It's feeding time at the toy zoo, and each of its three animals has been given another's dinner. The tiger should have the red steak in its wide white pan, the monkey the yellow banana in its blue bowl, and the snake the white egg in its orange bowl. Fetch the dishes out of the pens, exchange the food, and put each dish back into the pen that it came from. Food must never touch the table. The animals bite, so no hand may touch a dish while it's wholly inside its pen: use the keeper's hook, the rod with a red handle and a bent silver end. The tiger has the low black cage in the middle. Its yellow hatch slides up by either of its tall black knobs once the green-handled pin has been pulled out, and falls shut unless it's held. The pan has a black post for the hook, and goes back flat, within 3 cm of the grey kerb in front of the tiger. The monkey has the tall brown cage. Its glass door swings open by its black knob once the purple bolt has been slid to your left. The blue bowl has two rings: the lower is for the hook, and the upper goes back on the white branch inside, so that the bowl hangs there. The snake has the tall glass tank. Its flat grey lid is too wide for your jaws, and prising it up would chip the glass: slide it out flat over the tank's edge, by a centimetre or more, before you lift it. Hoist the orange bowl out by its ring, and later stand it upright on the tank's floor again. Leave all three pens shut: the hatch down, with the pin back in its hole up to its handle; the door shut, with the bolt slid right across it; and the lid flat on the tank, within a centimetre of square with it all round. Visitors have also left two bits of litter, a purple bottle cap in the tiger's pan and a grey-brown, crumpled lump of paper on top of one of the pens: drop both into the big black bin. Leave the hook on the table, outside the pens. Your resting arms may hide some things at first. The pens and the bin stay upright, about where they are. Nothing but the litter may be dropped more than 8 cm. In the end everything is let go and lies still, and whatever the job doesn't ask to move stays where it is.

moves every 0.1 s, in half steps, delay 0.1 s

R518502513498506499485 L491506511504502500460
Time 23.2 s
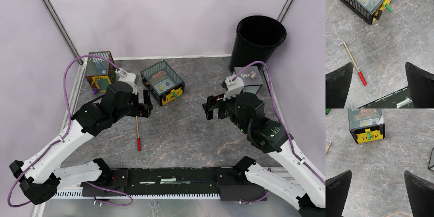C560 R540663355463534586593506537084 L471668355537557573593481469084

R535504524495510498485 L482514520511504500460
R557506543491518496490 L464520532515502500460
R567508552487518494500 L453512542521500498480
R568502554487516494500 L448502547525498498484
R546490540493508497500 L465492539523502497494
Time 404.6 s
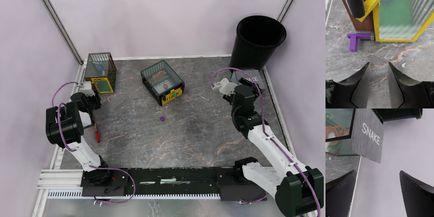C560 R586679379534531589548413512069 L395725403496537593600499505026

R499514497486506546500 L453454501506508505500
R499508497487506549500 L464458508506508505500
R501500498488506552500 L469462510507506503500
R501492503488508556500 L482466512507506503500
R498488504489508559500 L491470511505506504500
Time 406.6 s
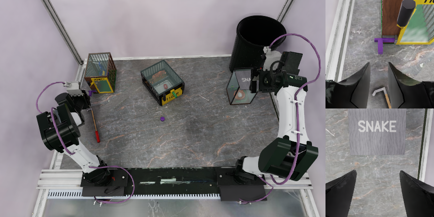C560 R596679381500572569600497503069 L385720402497534594600499503026

R493488506505498504500 L501504498
R493486506 L501504498
R493486506 L501504498
R494486504 L501504498
R494488504
R496488505
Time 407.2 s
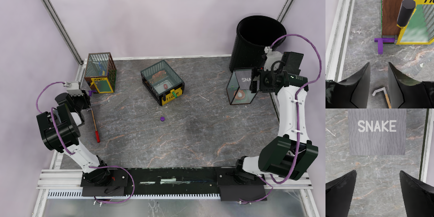C560 R596679382498572569600499504069 L385720402497534594600499503026

R498488504
R499490502
R500494500 L501504498
hold
hold
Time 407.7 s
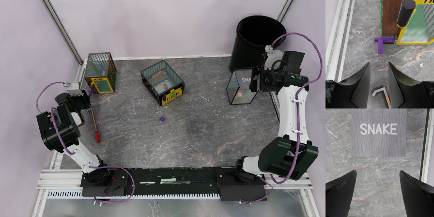C560 R596678382498571570600499504069 L385720402497534594600499503026

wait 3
R501518507 L498504514504498502500
R504538515503500497500 L495506531506496505500
R502564521 L496522549507494503500
R500588520 L495538559504494500500
R499586517499502497500 L496526568505494498500
R501576518499502497500 L490506570507494499500
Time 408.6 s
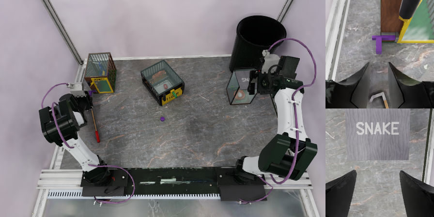C560 R596688384498571570600499504069 L386729406497536593600498504026

R503546528500502496500 L487486562510494502500
R504526535502502495500 L487482553510496502500
R505510542502504495500 L496490533506496501500
R504496545504502495500 L503498519503496499500
R505492548 L517502506500496500500
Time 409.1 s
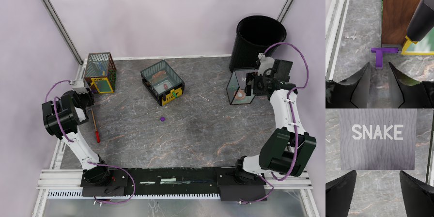C560 R596692388499570571600498504069 L385729411496534594600498505026

R505492548 L529508498496496498500
R503500538 L535508496
R500506529 L537502497499496497500
R498516510493502501500 L534490502
R497522497489500504500 L533484504
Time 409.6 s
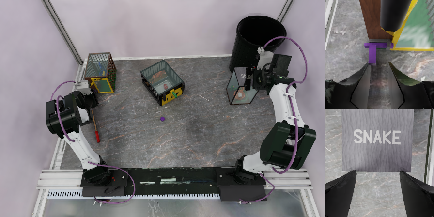C560 R596689394499568573600497504069 L391732410496537593600498505026

R495514482488500503500 L528482506
R495506467485500500500 L523478508
R496476465488500501500 L506470516507498503500
R498442466493500501500 L494464524506500505500
R499442473 L490464522507500503500
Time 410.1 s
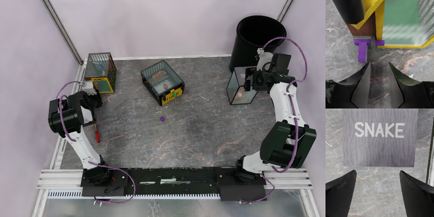C560 R595689391498572570600499504069 L396733410497538592600498504026

R498442484 L494474499502502501500
R500458489496500500500 L500482476497504497500
R501478492493500501500 L494464454499506497500
R502496495493500501500 L487452435503506499500
R501520492490500502500 L483434435511502500500
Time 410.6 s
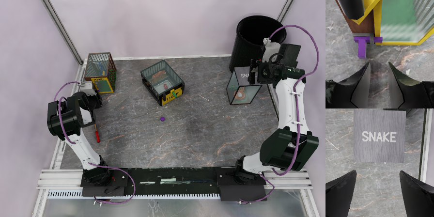C560 R595675391499568574600498504069 L396729405499538592600496503026

R501526492488500503500 L486426448517502501500
R502524495490500502500 L496432461517502501500
R502524495490500502500 L496442470515502500500
R502520496493500501500 L497458483511502500500
R502512496 L495464491511502500500
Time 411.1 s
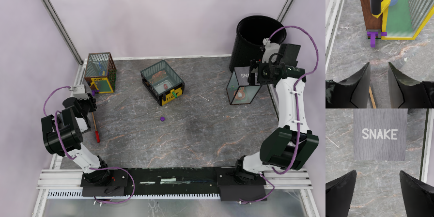C560 R595677390498571571600499504069 L393718397498530596600497503026

R501506498 L493466497508500501500
R501504498 L493468497508500501500
L490464498510500502500
L490468498508500501500
L490472498508500501500
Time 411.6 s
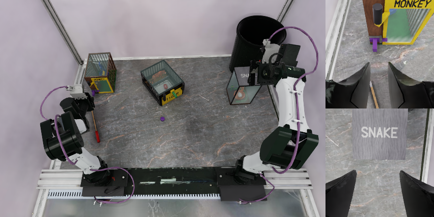C560 R595678390498571570600499503069 L393713397498525597600498503026

L492472499508500501500
L492470499508500501500
L494474499506498501500
L495478498
L496484498
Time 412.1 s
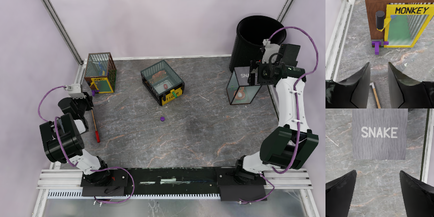C560 R595678390498571570600499503069 L392710396497523597600499503026

L496490498
L496492498
L496494498
L496494498
L496496498
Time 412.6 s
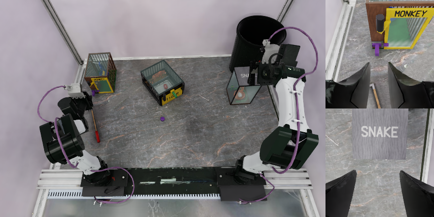C560 R595678390498571570600499504069 L392709396497522598600499503026

L496498498
hold
hold
hold
hold
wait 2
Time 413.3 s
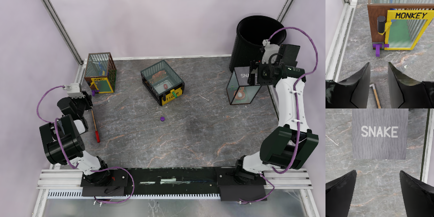C560 R595678390498571570600499504069 L392709396497521598600499503026

hold
hold
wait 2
R483510490498504499500 L490500522501498507500
R466522478497510501500 L484502541500496511500
R440520469500512500500 L482526555495496511500
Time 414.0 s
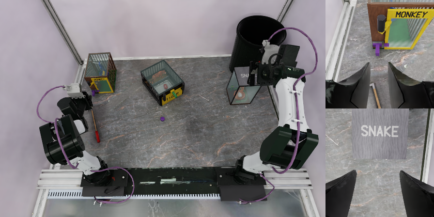C560 R595680389498573569600500504069 L391710396497522597600499504026

R422498465507512499500 L485544568491498511500
R423474472514512498500 L494556567487500510500
R426470474516512498500 L501552562490502508500
R431478473513514499500 L500542559492502507500
R426490469509512500500 L501540557493502506500
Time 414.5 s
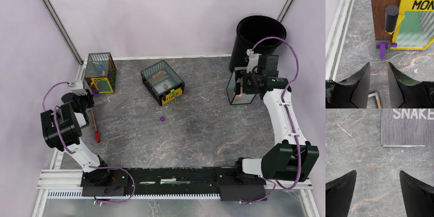C560 R577683381497573569600500504069 L389721405494531595600500506026

R448492479506512501500 L501526547495502506500
R448494488509506500476 L505516544498504505500
R444500493511502500476 L507508543500504504500
R427508491511496500483 L507506547502504505500
R436500496513494501500 L508508541
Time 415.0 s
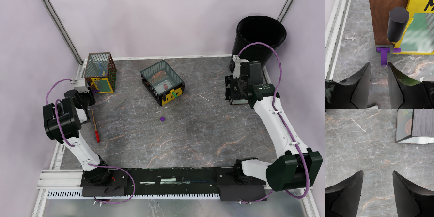C560 R565686377495573568600499507046 L388724410494533594600501506026

R442502502512492503500 L511510540
R443508505510490502500 L515512535
R430518504508484501500 L515514535
R435514504506484501500 L517514532
R434520505506486501500 L521518527500504500500
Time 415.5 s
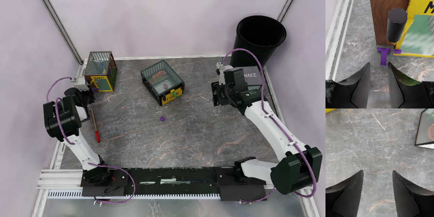C560 R550691374485572568597499523046 L387724413493533594600502507026

R431526506506486501500 L522516519
R419532505505482502500 L520510513500502500500
R432524505505486502500 L517506512
R434522510507488503500 L525510507
R429522507509486504500 L532514501499500497500
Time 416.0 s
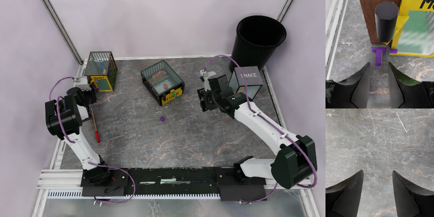C560 R538698374477573564594499535046 L389726414494534594600501506026

R414528505509480504500 L539518496
R430522506507484503500 L536518494
R430522506506484505500 L529510498
R425520506508482506500 L524502504503502499500
R410528501506476505500 L524498506
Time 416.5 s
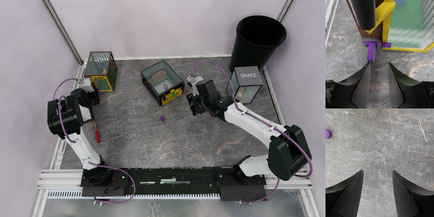C560 R526705373468572561589499546046 L393729412494536593600500506026

R419524499505478504500 L521496507
R420518503506478505500 L519496506504504502500
R415510508510478507500 L516494507504504502500
R401508510512474508500 L513494506504506500500
R412500511512478508500 L513494506504506500500
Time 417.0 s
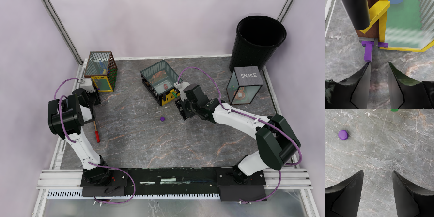C560 R514713371461573555582500558046 L394729412494537593600499506026

R408496514513478510500 L512496497500508500500
R403490516515476511500 L513500486498508499500
R390494514515474511500 L509502475494510499500
R405494512513476510500 L506500476494508499500
R423500510508482506500 L497478463497508501500
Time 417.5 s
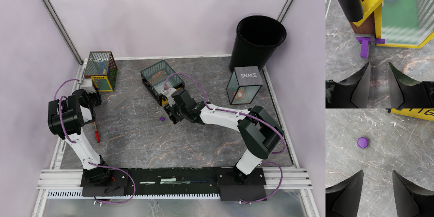C560 R500720370453573549572500569046 L396730411497538593600498504026

R442502511505488504500 L482460448501506503500
R454492514506492505500 L476442441509504504500
R462484511506494505500 L480432452515504505500
R470474508508496506500 L491440465518504504500
R471470511510498507500 L499452473514506502500
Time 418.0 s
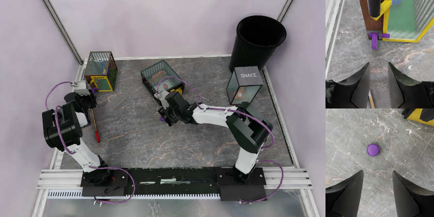C560 R495725370451575545568500573046 L392720403497533594600499504026

R473470512508498506500 L496460479514504502500
R473470512508498506500 L494464484513504501500
R477474512508500506500 L495468487512502503500
R488486508505500502500 L496474489510502502500
R498498504 L497476488508500501500
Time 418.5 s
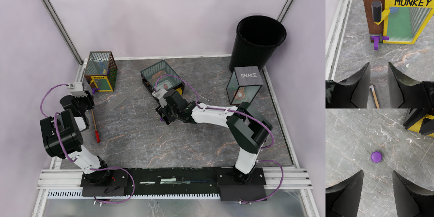C560 R491721371448571546566500575046 L392714399497526596600500503026

R503500503 L495476487509500500500
R503500503 L495476487507500499500
R504500502 L495476487507500499500
R504502502 L495482491
R503504499 L499490493
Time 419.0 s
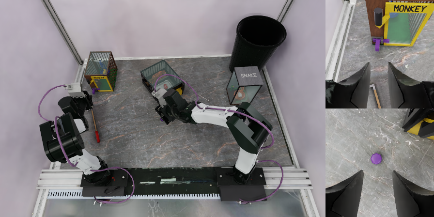C560 R491721372448571548567499574046 L391709397497522597600500503026

R503504499 L498498495
R503504499 L498502495
R503504499 L498502495
R503502499 L498502495
R503502499 L497500497
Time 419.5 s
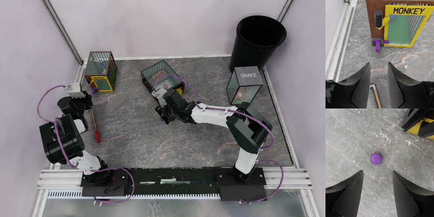C560 R491721372448571548567499574046 L391709397497522597600500503026

hold
hold
hold
hold
hold
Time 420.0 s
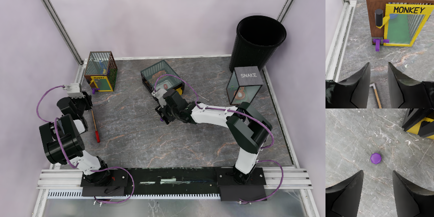C560 R491721372448571547567499574046 L391709396497522598600499503026

hold
R489504506501500503500
R476508515504500506500
R462526522504498506500
R451538531506498507500
R459546523504498506500
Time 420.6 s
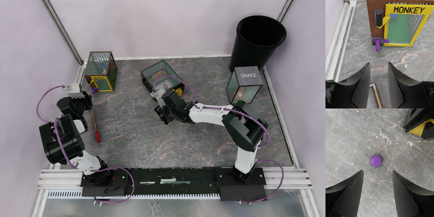C560 R489727374449573547567499574046 L391709396497522598600499503026

R468548512504498506500
R486540498503498503500
R495536491501498503500
R496516494
R495506498503500503500
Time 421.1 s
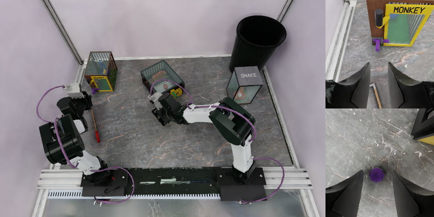C560 R486734375449573546566499575046 L391709396497522598600499503026

R495500498503500503460
R495498498503500503460
R496500498501500503466
R497500497501500503477
R497500497501500503477
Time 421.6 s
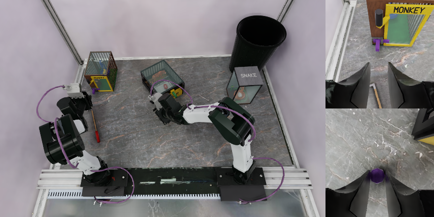C560 R486734375449572546566499575023 L391709396497522598600499503026

R497500497501500503477
R503492493498500499490
R511486485495500496490
R510462487
R507436490496500498490
R499428497501500503490
